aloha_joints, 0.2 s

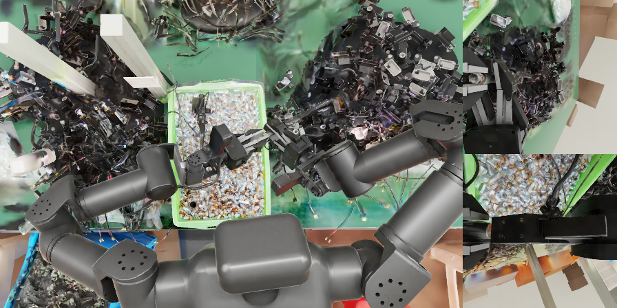R joints -110 -43 160 -145 -37 25 -63, 327 -89 212, 73 57 -37, 53 -14 84, 28. L joints -37 55 -73 -134 69 18 14, 305 -55 232, 34 -86 -37, -83 -46 31, 15. Camera 190 36 1321, 7 -1 -100, -8 -100 0
[-0.651, 0.959, -1.270, -2.342, 1.201, 0.308, 0.236, 0.14, -1.915, -0.747, 2.784, -2.529, -0.643, 0.439, -1.095, 0.27]

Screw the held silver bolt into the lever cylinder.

[-0.679, 0.962, -1.299, -2.376, 0.759, 0.394, 0.110, 0.00, -1.915, -0.747, 2.784, -2.529, -0.642, 0.439, -1.095, 0.00]
